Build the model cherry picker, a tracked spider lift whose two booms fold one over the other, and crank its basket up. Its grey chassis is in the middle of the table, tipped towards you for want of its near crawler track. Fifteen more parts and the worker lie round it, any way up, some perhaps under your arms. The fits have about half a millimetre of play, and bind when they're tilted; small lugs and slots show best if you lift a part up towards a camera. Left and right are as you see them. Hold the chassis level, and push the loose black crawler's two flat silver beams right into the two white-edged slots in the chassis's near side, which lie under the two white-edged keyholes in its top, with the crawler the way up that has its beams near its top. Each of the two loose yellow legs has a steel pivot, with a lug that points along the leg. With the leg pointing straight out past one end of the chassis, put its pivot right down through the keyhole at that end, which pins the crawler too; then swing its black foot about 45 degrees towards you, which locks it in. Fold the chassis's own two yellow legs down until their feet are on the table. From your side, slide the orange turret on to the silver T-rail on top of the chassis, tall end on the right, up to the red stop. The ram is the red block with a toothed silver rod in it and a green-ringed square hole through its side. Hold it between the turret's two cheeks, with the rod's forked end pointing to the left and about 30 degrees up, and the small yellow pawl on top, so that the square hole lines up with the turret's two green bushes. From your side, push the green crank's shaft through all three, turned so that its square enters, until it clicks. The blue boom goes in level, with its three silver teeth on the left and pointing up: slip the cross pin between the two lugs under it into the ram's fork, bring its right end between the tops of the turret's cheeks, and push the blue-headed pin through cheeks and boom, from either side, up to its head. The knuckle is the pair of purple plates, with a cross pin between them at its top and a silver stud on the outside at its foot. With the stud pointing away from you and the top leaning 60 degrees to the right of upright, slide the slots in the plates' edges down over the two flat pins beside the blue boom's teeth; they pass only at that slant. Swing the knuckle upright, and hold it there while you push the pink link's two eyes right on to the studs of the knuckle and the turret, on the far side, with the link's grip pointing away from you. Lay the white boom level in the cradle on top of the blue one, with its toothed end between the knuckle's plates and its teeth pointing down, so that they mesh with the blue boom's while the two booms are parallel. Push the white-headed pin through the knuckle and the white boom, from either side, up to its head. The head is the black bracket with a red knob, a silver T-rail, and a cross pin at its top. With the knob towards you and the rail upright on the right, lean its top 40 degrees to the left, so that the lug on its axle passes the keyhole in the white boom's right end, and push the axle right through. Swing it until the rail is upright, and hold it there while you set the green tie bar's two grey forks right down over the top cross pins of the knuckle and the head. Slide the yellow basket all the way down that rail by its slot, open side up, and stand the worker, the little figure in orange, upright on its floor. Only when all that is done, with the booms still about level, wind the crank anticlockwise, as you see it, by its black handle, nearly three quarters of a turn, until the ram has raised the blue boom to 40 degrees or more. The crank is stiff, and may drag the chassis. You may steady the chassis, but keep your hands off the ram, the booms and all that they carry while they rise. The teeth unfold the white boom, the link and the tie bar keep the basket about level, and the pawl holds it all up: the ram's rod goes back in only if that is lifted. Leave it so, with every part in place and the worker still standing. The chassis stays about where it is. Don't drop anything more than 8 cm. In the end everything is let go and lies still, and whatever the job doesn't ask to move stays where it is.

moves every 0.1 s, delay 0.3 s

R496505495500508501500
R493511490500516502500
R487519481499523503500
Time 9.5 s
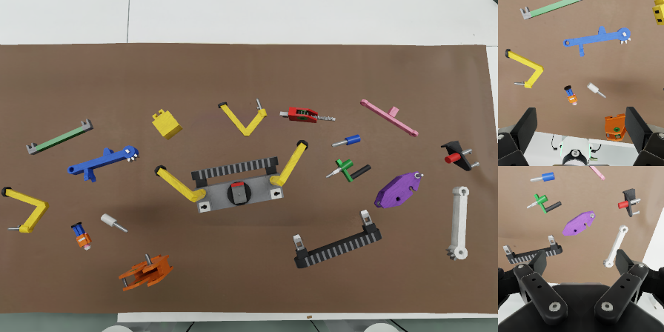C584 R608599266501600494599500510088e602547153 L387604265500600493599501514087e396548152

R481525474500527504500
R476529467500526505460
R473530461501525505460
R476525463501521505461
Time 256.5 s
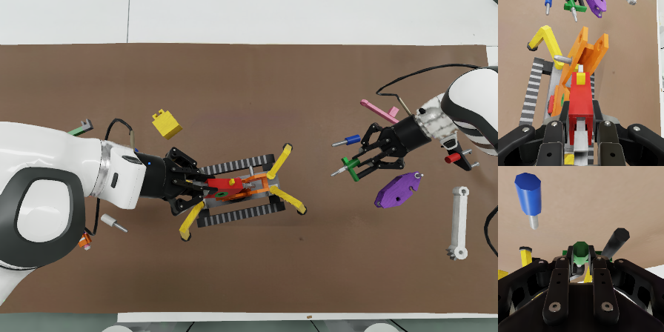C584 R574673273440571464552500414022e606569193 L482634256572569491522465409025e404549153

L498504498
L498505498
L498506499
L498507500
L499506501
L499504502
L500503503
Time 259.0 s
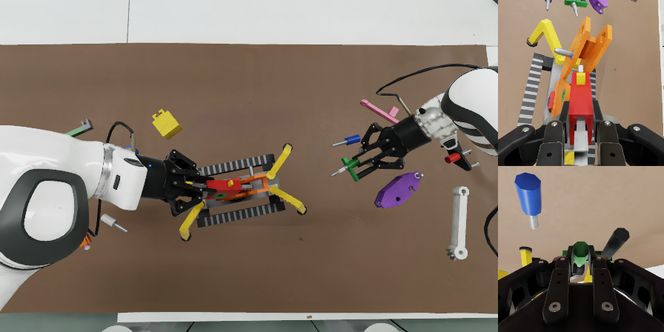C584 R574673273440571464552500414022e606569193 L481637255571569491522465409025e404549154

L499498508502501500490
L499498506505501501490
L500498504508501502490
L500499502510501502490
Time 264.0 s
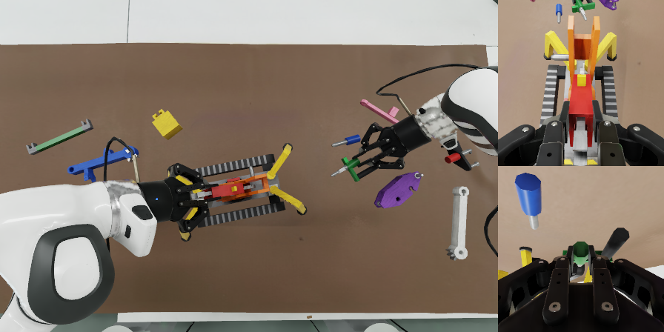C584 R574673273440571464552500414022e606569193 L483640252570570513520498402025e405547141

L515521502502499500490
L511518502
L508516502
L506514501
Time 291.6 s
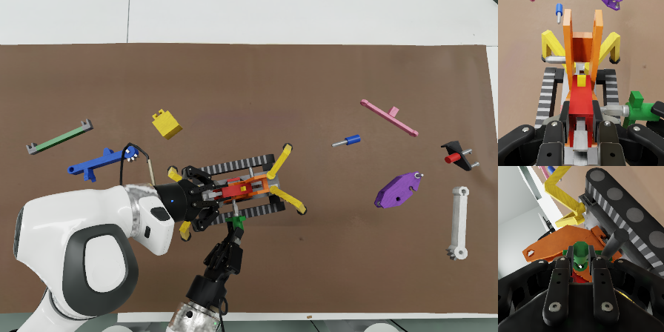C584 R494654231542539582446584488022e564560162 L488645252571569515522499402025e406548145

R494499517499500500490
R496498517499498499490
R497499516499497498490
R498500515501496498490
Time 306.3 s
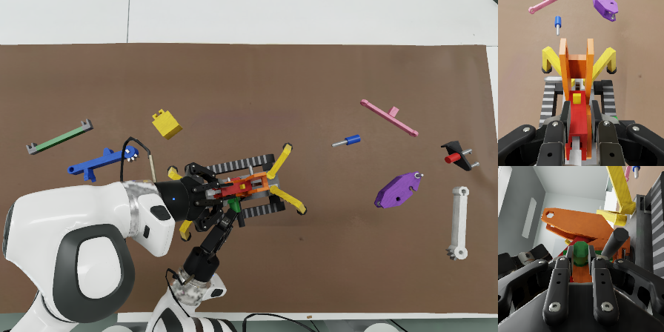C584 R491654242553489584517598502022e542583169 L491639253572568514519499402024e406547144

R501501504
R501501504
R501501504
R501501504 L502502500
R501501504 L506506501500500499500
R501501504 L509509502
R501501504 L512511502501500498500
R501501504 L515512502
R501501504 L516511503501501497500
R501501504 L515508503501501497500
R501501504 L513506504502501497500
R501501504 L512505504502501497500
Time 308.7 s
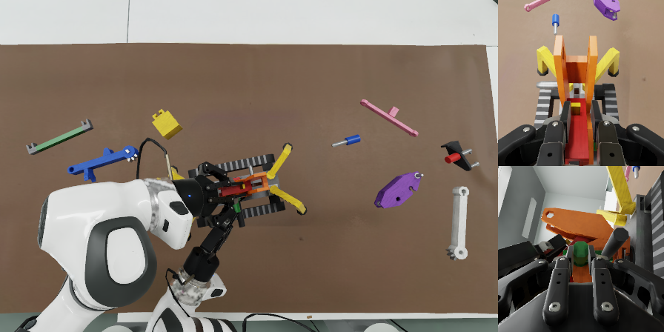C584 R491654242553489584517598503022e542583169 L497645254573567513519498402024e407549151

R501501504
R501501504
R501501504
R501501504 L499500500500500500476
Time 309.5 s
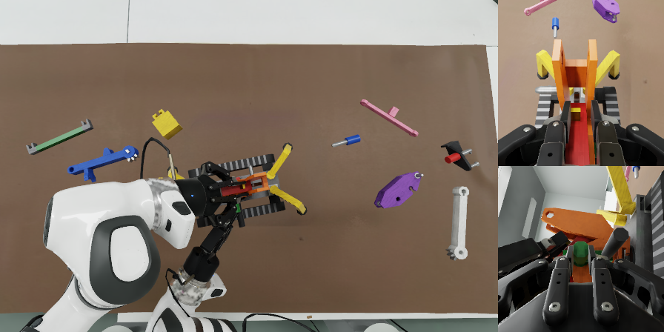C584 R491654242553489584517598502022e542583169 L498645255574566515520500402009e408549151

R502501505 L501500496499501500491
R502501505 L501500496
R502501505 L501500496
R502501505 L501500496
R502501505 L501500496
R502501505 L501500496
R502501505 L501500496
R502501505 L501500496
R502501505 L501500496
R502501505 L501500496
R502501505 L501500496
R502501505 L501500496
R502501505 L501500496
R502501505 L502499496
R502501505 L502497496
R502501505 L503496496
R502501505 L504494496
R502501505 L505493497
R502501505 L505492497
R502501505 L506492497
R502501505 L505492497
R502501504 L505492497
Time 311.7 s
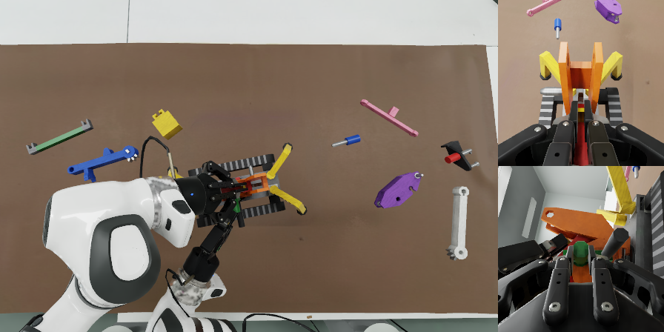C584 R491654242553489584517598503022e542583169 L498644255574566514519500402009e408549152

R502501504 L505492497
R502501504 L505492497
R502501504 L505492497
R502501504 L505492497
R502501504 L505492497
R502501504 L505492497
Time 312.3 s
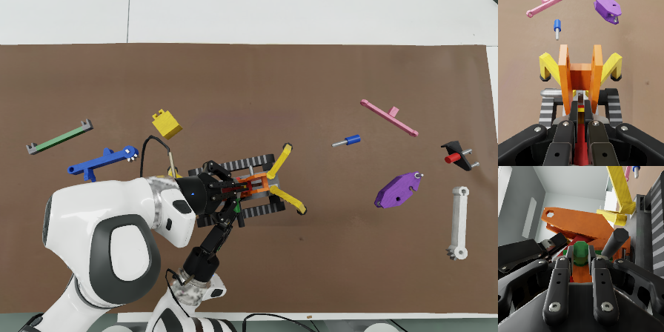C584 R491654242553489584517598503022e542583169 L499644255574566514519500402009e408549152

R502501504 L505492497
R501501503499501504490 L505493497
R500501502499501506490 L505493497
R500501500498501509490 L505493497
R499500499497502512490 L505493497
R500500499497502513490 L505492497
R500500499496501514490 L505492497
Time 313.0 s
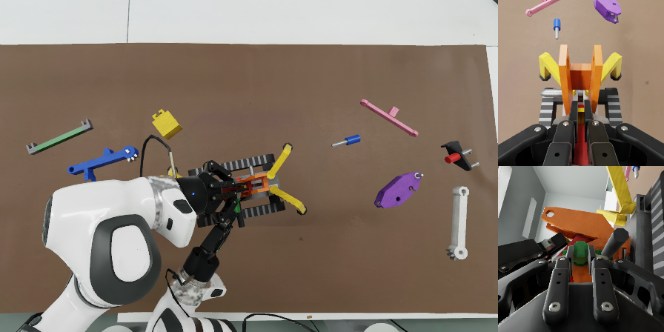C584 R491654242553489584516599503022e542582169 L499644255573566514519500402009e408549152

R500500500496500514490 L505492497
R500500500495500514490 L505492497
R500499500495500515490 L505492497
R501499500495499515490 L505492497
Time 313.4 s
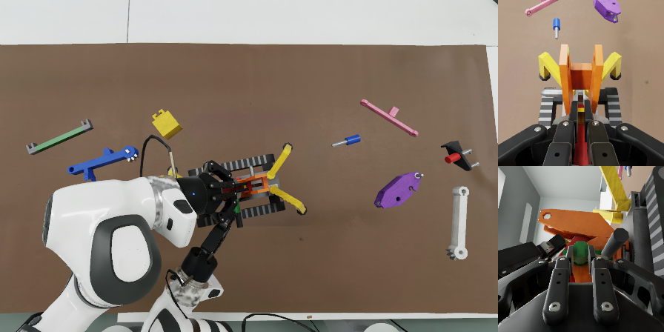C584 R491654242555494583508600502022e543582170 L499644255573567514518500402009e408549152

R501499500495499514490 L505492497
R501500500496499514490 L505492498
R501500500496498514490 L505492498
R501500500496498514490 L505492498
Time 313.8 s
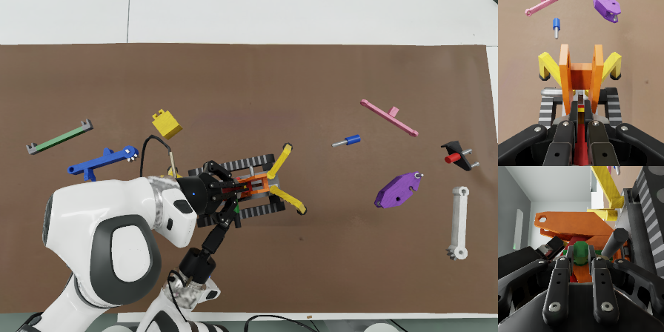C584 R491654242556502583497600500022e545580170 L499644255573567514518500402009e408549152

R501500500496498514490 L505492497
R501499500495498514490 L505492498
R501499500495498514490 L505492498
R501500500496498514490 L505492498
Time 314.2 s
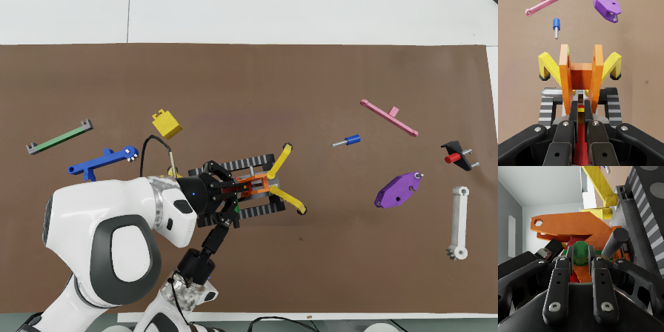C584 R491654242556508583488599498022e547577170 L499644255573567514518500402009e408549152

R501500500496497514490 L505492497
R501500500496497513490 L505492497
R500500500496498513490 L505492497
R500499500496498514490 L505492497
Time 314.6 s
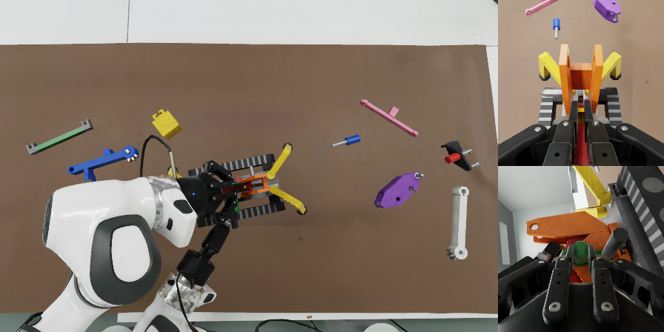C584 R491654242555515582478598496022e550574170 L499644255573567514518500402009e408549152

R500500499496498514490 L505492497
R501500499496498514490 L505492497
R501499499496498514490 L505492497
R501499499496498514490 L505492497
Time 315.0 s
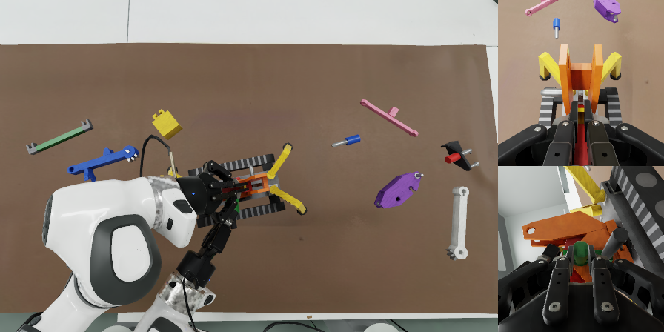C584 R491653242553522582469595495022e553571169 L498644255573567514518500402009e408549152

R501499499496498514490 L505492497
R501499499496498513490 L505492497
R501499499496498513490 L505492497
R501499499496498513490 L505492497
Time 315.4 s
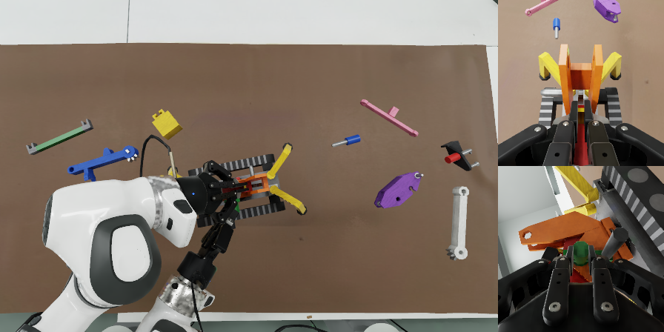C584 R491653242550528582460591493022e556568169 L498644255573567514518500402009e408549152

R501499499496498513490 L505492497
R501499499496498513490 L505492497
R501499499496498514490 L505492497
R501499499496498514490 L505492497
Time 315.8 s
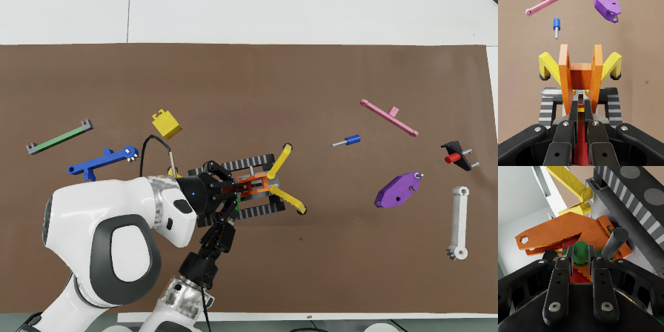C584 R491653242547534581452587491022e559565168 L498644255573567514519500402009e408549152

R501499499497498511490 L505492497
R501500499497499508490 L505492497
R500500499498499505490 L505492497
R500500499498499504490 L505492497
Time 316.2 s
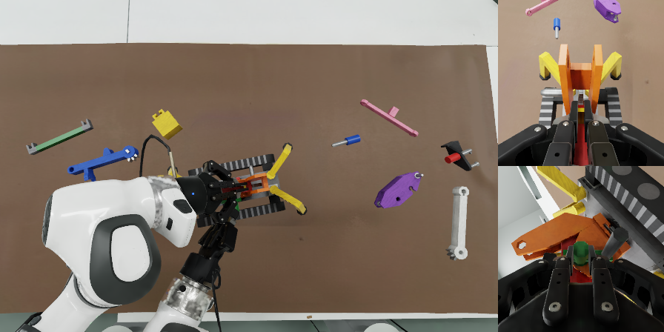C584 R491653242543540581444582489022e562563167 L498644255573567514519500402009e408549152

R500500499498499504490 L505492497
R500500499498499504490 L505492497
R500500499498499504490 L505492497
R500500499498499504490 L505492497
R500500499499500502490 L503496498
R500500500500500500490 L500500499500500500491
R500500500500500500514 L500500499500500500515
R500500500500500500509 L500500499500500500515
R500500500500500500509 L500500499500500500515
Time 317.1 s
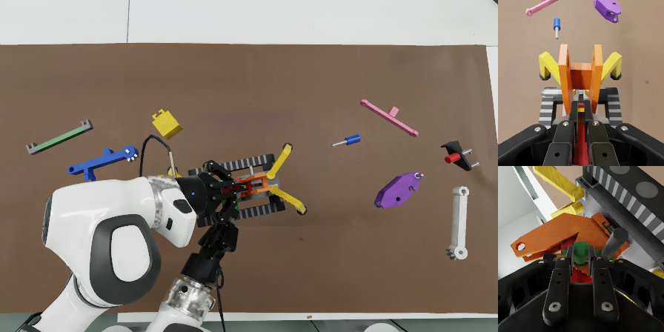C584 R491653242542541581443581489022e563562166 L498644255573567514519500402009e408549152

L498500501500499500505
R501502497 L494500504
R501502495 L494500505
R501502495 L494500505
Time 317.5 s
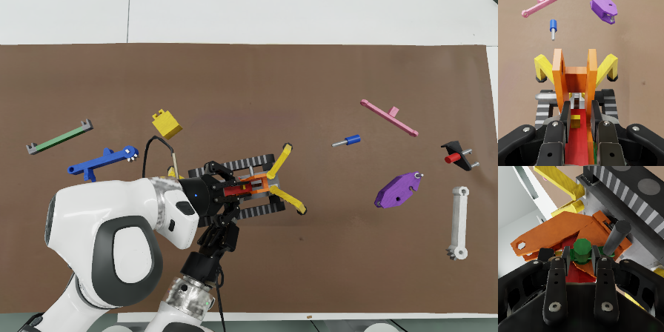C584 R491653243542541581442581489031e563562166 L500644254574566512517500401024e408549152

R501502495 L494500504
R501502496 L495500503
R502501496 L497500502
R503501497
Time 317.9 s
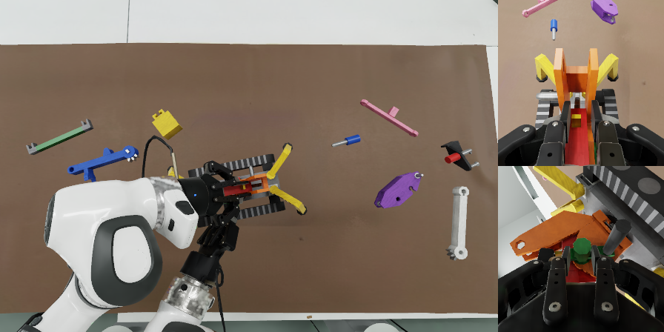C584 R491653243542541581443581489031e563562166 L499644254574566513518499402024e408549152

R499496490 L493494498
R495492482 L486487496
R490485471 L476478494
R486479462 L468472489
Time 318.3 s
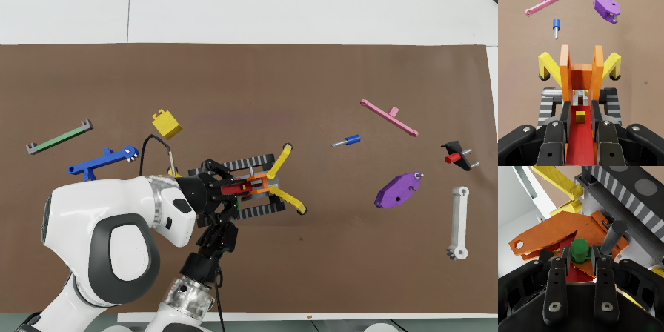C584 R490653242542541581443581488031e562562166 L498644255574566513519499402024e407549151

R489480467 L470477487
R498480473497508507500 L470483486493496503500
R508481481495514513500 L471490487487491504500
R518480489494520517500 L473495489482487504500
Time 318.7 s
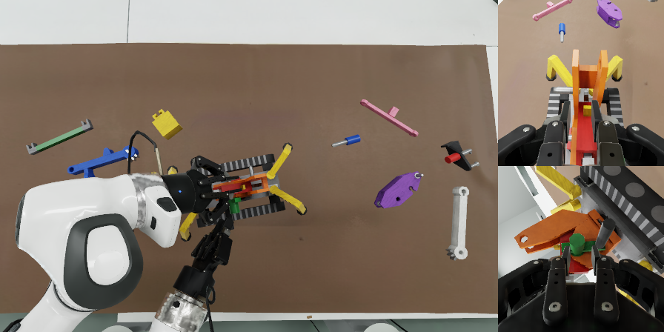C584 R486650234540540582444582488031e561562164 L492636256575565515520500402024e406548146

R525478493494522519500 L474498492480486504500
R531479496494524519500 L474501493480485504500
R535480498495524519500 L474502495480484504500
R538482500495524519500 L474502496480483504500
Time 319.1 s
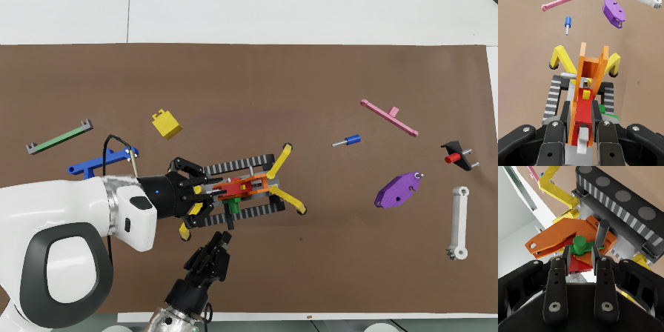C584 R488647229546549574433574493031e563560162 L485633255571569515533486406024e406547140

R540483501496525519500 L473502497480483504500
R542484502496525518500 L472501498480483504500
R544485503497525518500 L471501499481482504500
R546486503498525517500 L470501501481482504520
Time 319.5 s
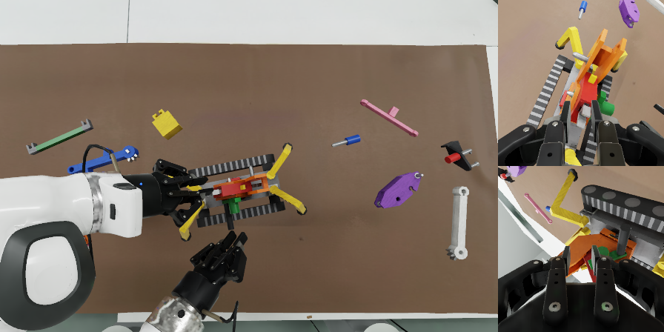C584 R497643230553561559422562506031e569556160 L477633255566574513550470419024e406547138

R548486503499526517500 L469502502481482504520
R549487503499526517500 L468503502482482504519
R549487503500526517500 L468504503482482504506
R548487503500526516500 L467505503482481504500
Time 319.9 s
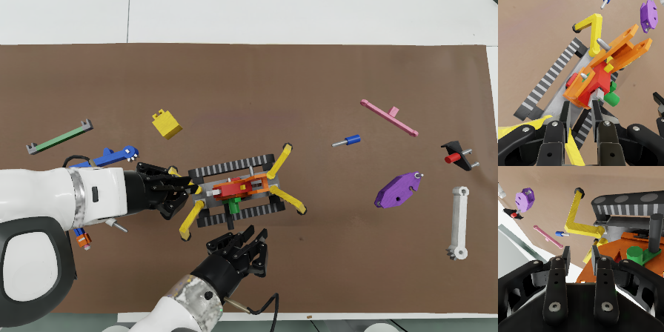C584 R509639233556571542417551524031e575553157 L469634257561578512567458439038e406547138

R547487503500526516500 L467505503482481504500
R546488502500526516500 L467506504483481504500
R545489502501527516500 L466507505483481504500
R544490502501527516500 L466509506483480505500
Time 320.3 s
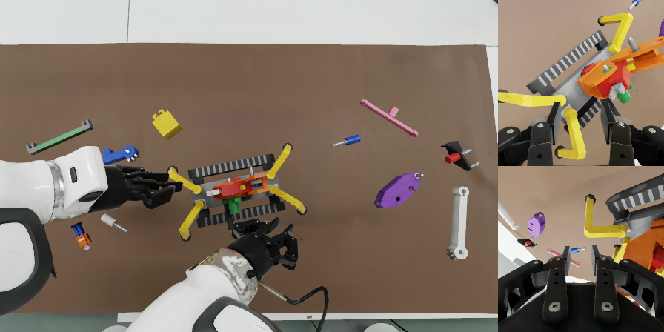C584 R522636236554580527419540544031e581550153 L459635258556582510579451463044e405547139

R542490502501527515500 L466510507483480505500
R541490502501527515500 L466511509483480504500
R539490502501527516500 L466512510483480504500
R538491502502527516500 L466514511484480504500
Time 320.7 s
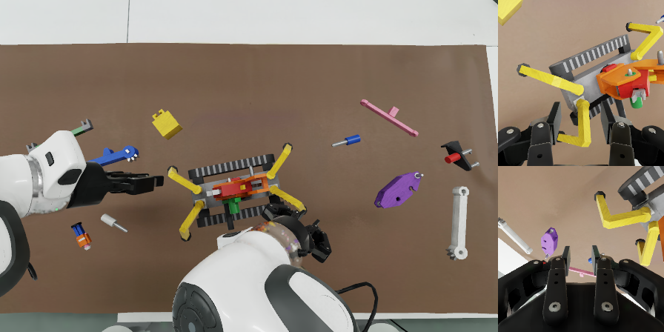C584 R535634239548587513428530563031e586548149 L448637260550586510587451490044e405547139

R537491502502527516500 L466515511484480504500
R536491501502527515500 L467515511484479504500
R534491501502528515500 L467515511484479504500
R533491501502528515500 L467515511485479504500
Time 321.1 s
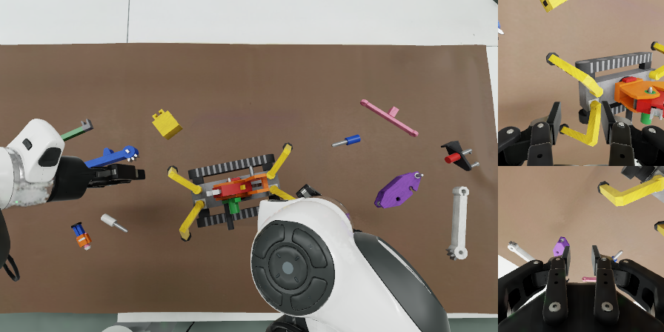C584 R546632243537593502443521580031e590547146 L437639262544590508588456518044e404547142

R531491502502528516500 L467516511485479504500
R530491502502527516500 L467516511486479504500
R529492502502527516500 L467517511486479505500
R528492501502527516500 L468517511486478505500
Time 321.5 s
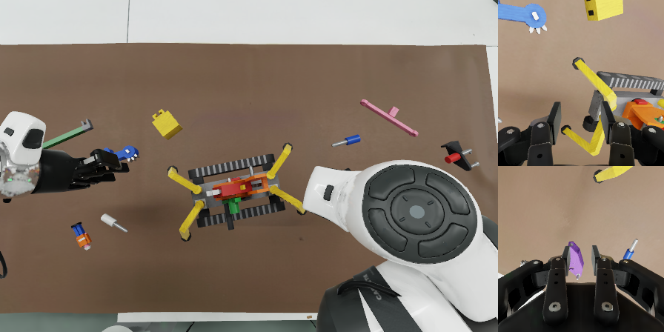C584 R557630246524597494463515592031e594546143 L426643265538592506582464545044e402547146

R526492501502528516500 L469517511487478505500
R524492501502528516500 L470518511487478505500
R523491501501528516500 L470518511488478505500
R521492500501527516500 L471519511488477505500
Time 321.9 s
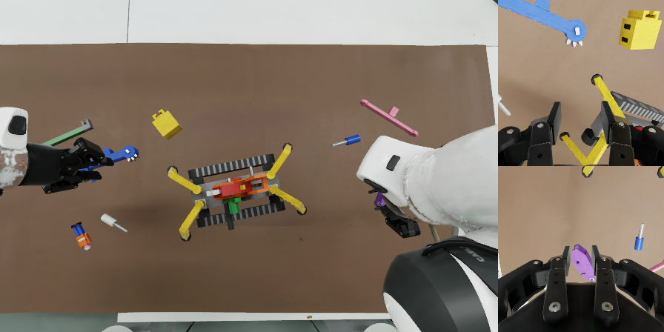C584 R566628249508599490486511598031e596545141 L416647267531595504569474568044e400548150

R520492501501527516500 L472519511489477505500
R517492500501527517500 L473519511490477505500
R515492500501527517500 L474519512490477506500
R515492500501527517500 L475520512491477506500
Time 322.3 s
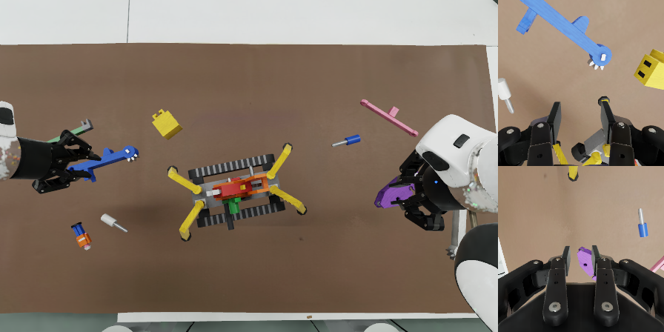C584 R574627251491599490509511599031e599545140 L407651269525597502550486585044e398549154

R515491500501527517500 L476520512492477506500
R509492498501520513500 L478521512492476506500
R503493496501513508500 L479521512493476507500
R497494494501508505500 L481522512493476507500
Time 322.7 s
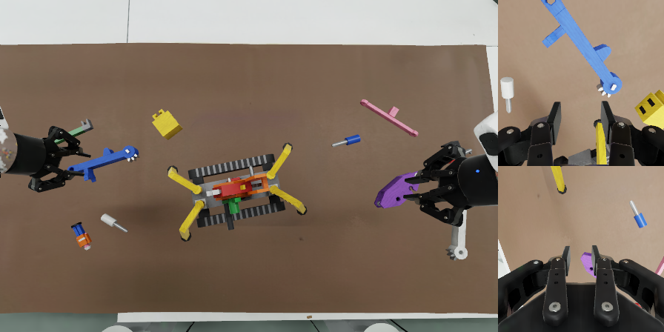C584 R580626253474596494531514594031e600545139 L399655270519598499527496596044e395550158

R494494494501506504500 L482522512494476507500
R494494494501505503500 L484522512494476507500
R494494495502505503500 L485523511495476508500
R496495495502503502500 L490524510496483506500
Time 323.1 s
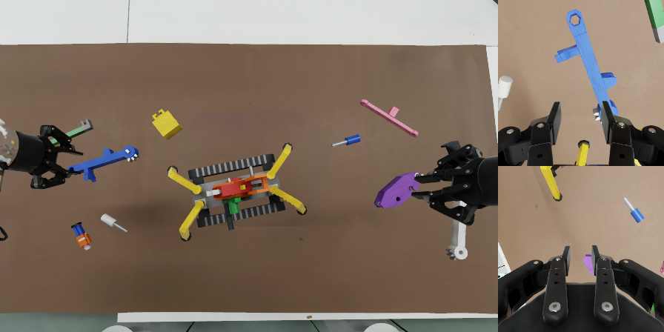C584 R583625254470595495537516591031e601545137 L393659272513599496500504600044e393551162

R498497495 L494525509498489504500
R499499497 L497524508498494503500
L498522507499496502500
L499520506499498502500
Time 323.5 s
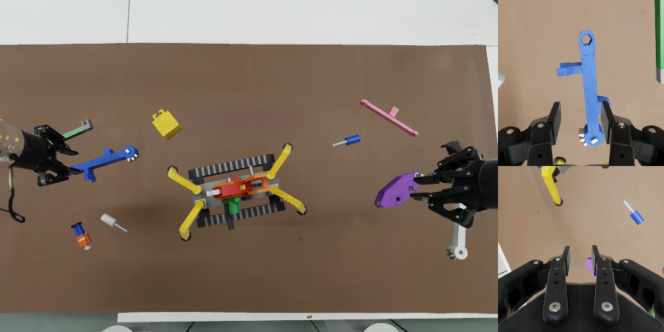C584 R581624252467594498540516590031e601545135 L389664273508600495478507597044e392552165

R500501502 L500519505499499502500
R500501502 L500519504499499502500
R500500502 L500519504499499502500
R500500502 L500517503
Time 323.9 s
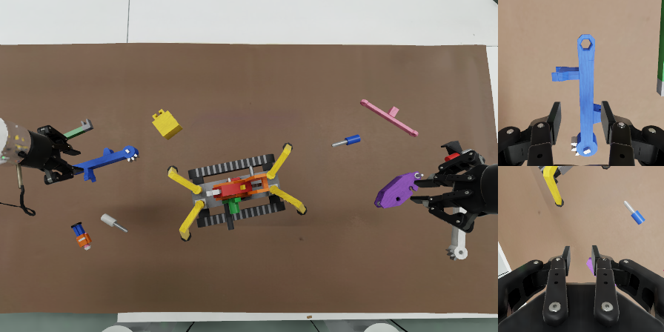C584 R581624252467594499541516590031e601545133 L388667274508600494473508596044e390553167

R500500502 L500515503
R500500502 L500512502
R500500502 L500511502
R500500502 L501510502
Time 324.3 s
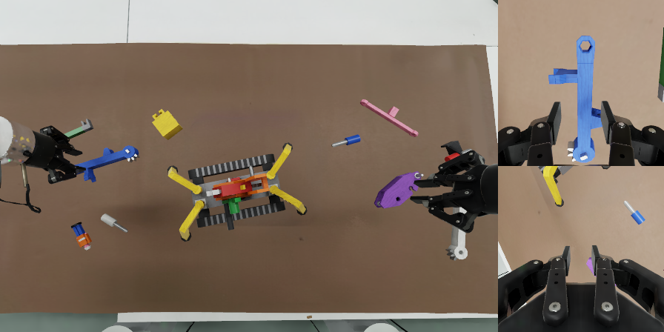C584 R581624252467594499541516590031e601545133 L388670274507600494471508595044e390554169

R500500502 L501510502
R500500502 L502509502
R500500502 L501507501
R500500502 L500504501
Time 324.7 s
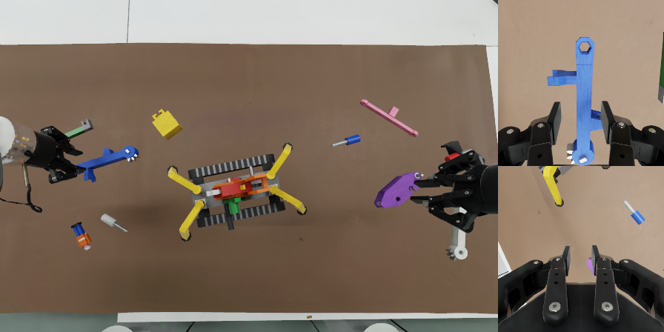C584 R581624252467594499541516590031e601545133 L388671274506600494471508595044e390554169

R500500502
R500500502 L499498501
R500500502 L499497501
L500497501
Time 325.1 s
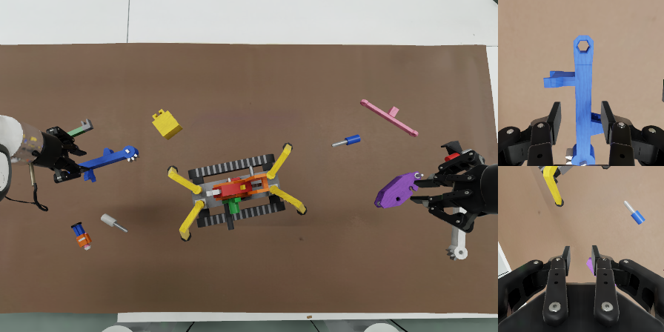C584 R581624252467594499541516590031e601545134 L389673274506600493472508596044e389555171

L500497501
L500497500
L500498500
hold
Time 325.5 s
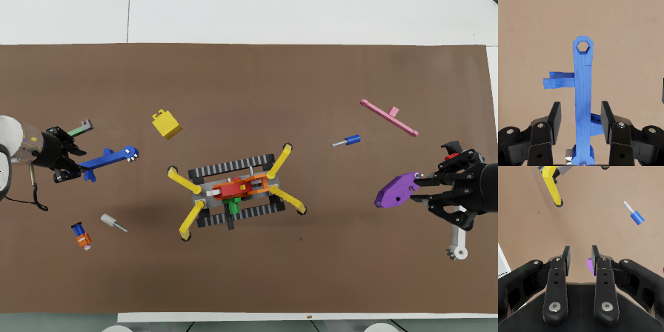C584 R581624252467594498541516590031e601545134 L388673274506600493472508596044e389555171

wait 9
L501508498
L501515498
L501521498
L502525499
L502525501
L503524502
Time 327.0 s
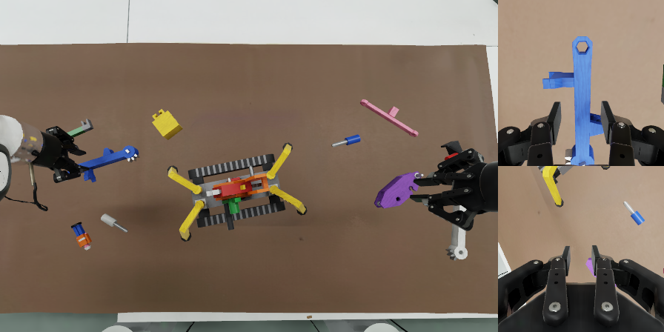C584 R581624252467594498540516590031e601545134 L388674274505600493472508596044e389555171

L503521503
L503519503
L503518503
L503518502
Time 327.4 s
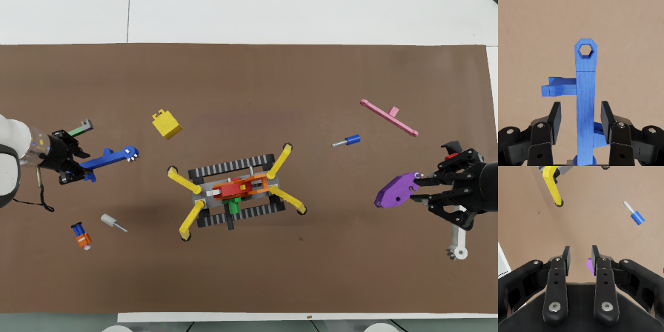C584 R581624252467594498540516590031e601545134 L388678273506600492472509596044e389556172

L502516502
L502513502
L502511503
L502509503
